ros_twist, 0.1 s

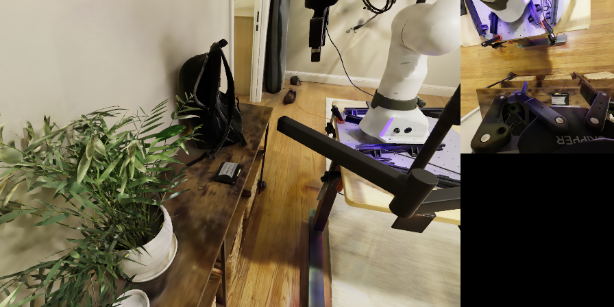R 282 166 487, -17 -15 -97, 12 98 -17, 88. Camera 340 848 656, 20 -76 -62, -97 -26 0

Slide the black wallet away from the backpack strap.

twist: {linear: {x: 0.095, y: 0.024, z: -0.083}, angular: {x: 0.03, y: -0.08, z: 0.02}}
gripper: {position: 0.083}
